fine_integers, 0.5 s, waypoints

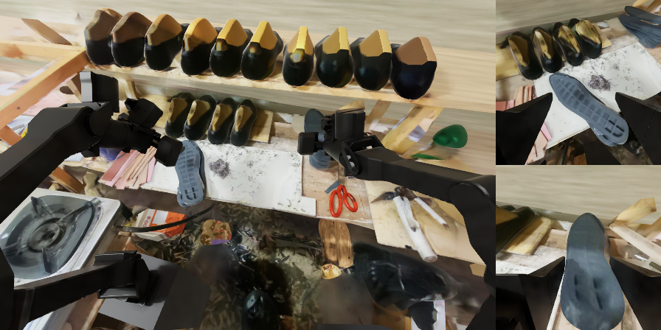R 508 -69 111, 81 23 -55, 27 -96 -1, 56. L 316 339 184, 63 -21 -74, -31 -95 0, 86. Camera 3 36 591, 58 16 -80, 26 -97 -1
50805,-6866,11133,-26263,-3516,-14236,5622,31645,33897,18438,27959,-4424,10683,8578

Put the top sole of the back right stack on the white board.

34382,709,9633,-23095,-6225,-15861,4451,31635,33898,18445,27963,-4424,10686,8566
